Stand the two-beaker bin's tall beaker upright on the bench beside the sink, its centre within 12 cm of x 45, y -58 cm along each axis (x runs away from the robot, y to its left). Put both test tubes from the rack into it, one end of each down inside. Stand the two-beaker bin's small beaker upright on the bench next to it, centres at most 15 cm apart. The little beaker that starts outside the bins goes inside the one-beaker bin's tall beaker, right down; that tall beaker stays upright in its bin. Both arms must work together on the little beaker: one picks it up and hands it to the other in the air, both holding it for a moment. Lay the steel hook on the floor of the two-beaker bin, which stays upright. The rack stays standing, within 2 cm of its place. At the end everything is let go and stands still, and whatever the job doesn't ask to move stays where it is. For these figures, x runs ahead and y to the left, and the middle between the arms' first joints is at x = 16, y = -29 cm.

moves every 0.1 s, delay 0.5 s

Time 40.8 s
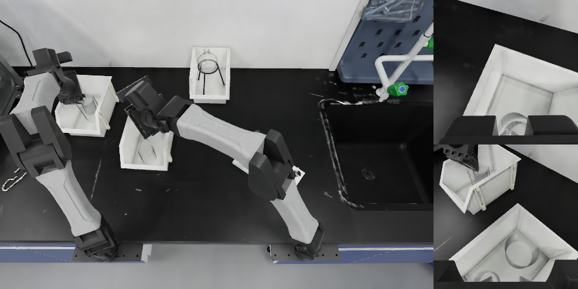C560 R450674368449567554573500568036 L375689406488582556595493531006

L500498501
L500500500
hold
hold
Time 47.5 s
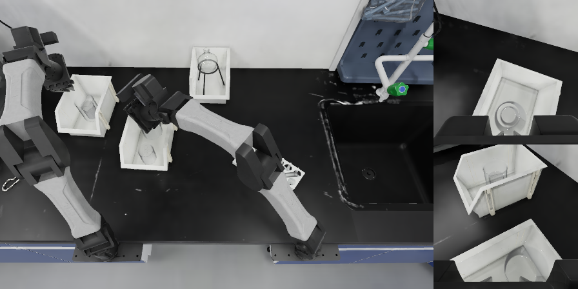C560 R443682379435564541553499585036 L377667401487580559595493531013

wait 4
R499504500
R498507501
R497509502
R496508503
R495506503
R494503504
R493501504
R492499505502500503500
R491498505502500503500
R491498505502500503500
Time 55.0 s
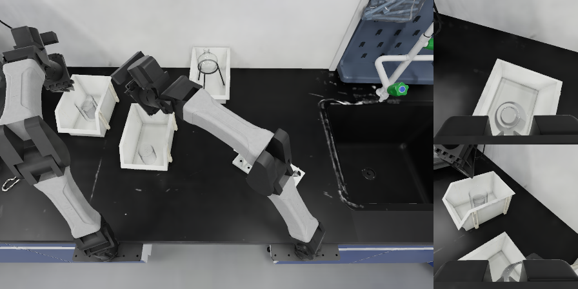C560 R454655380446557562567486573005 L377667401487580559595493531013

R592479508504537507495
R588479510507537509495
R585486508509535510495
R581493507510533510495
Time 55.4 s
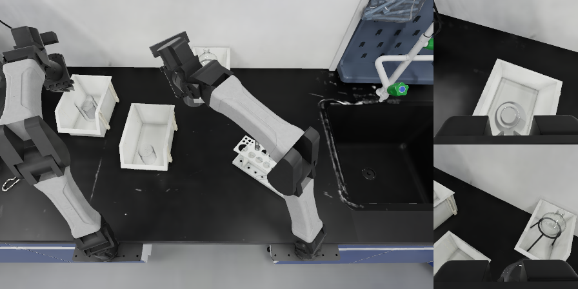C560 R482648387473557577590486542005 L377667401487580559595493531013

R577502504511531509495
R573506506512529509495
R569512506513527509495
R567515506514526508495
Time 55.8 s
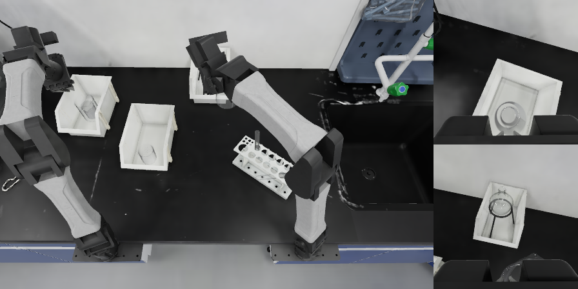C560 R507651388500561580598486511005 L377667401487580559595493531013

R564521505514525507495
R560525505513523506495
R552523504512520504495
R545520504512517503495
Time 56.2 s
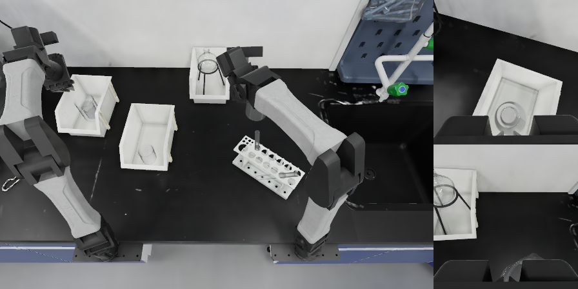C560 R531662385523564574597485484005 L377667401487580559595493531013

R532506503511512502495
R522498502509508501495
R513487506511505501495
R508483508512504501495
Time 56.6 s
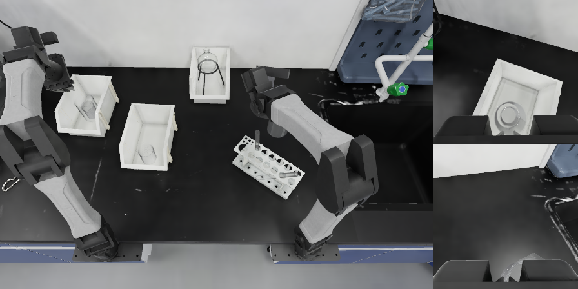C560 R551680381539567564591482463005 L377667401487580559595493531013

R507483507512504501495
R507482507511504501495
R508482507511504501495
R508482507511504501495
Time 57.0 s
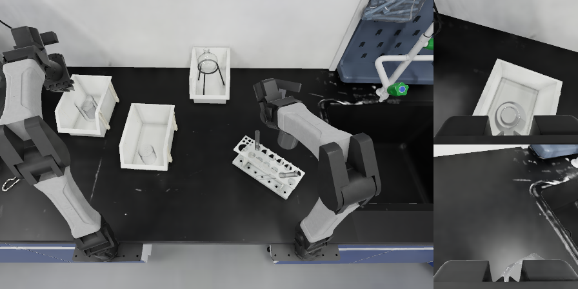C560 R559689377545569557587479456005 L377667401487580559595493531013

R507482506511504501495
R504484506509503501495
R501489506506502501495
R500497504503501501495
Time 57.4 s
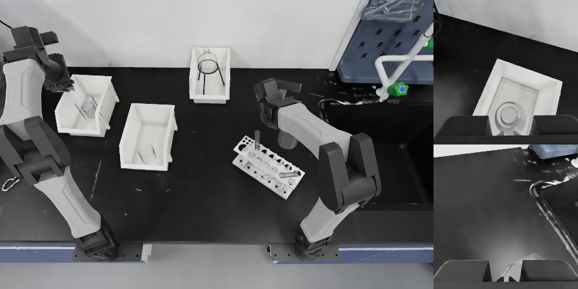C560 R560689377545568557587480455005 L377667401487580559595493531013

hold
R500502500
R500503499
R500503498
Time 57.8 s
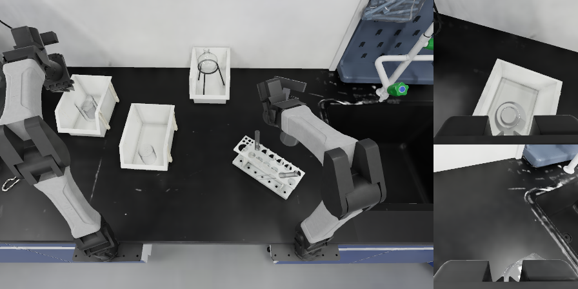C560 R561686379547564561586484451005 L377667401487580559595493531013

R500503498
R500503498
R500502499
R499502499
